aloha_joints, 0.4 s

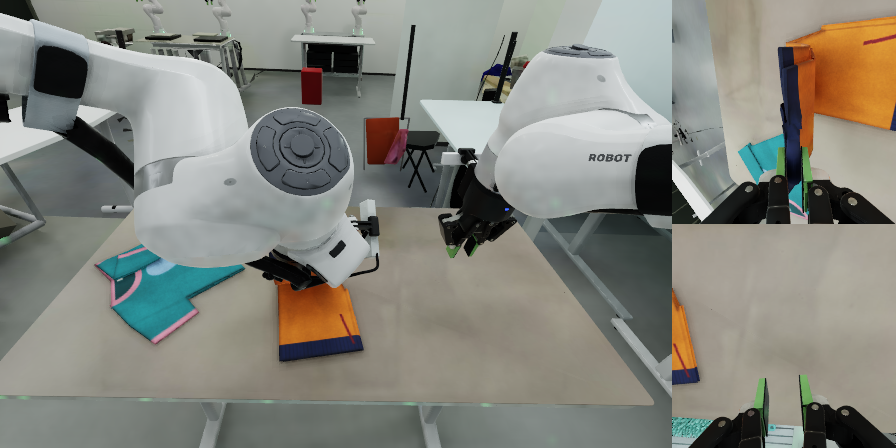R joints 20 -36 5 -151 2 124 16, 361 -244 187, 17 3 -99, 16 -99 0, 33. L joints -37 -25 -22 -143 33 130 7, 326 60 207, 58 9 -81, -80 -11 -59, 12. Camera -76 6 578, 79 -3 -61, -1 -100 3
[-0.640, -0.428, -0.388, -2.495, 0.579, 2.274, 0.114, 0.15, 0.352, -0.629, 0.080, -2.636, 0.041, 2.166, 0.282, 0.40]

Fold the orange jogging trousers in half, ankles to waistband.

[-0.647, -0.447, -0.518, -2.595, 0.650, 2.296, -0.093, 0.00, 0.352, -0.629, 0.080, -2.636, 0.041, 2.166, 0.282, 0.40]
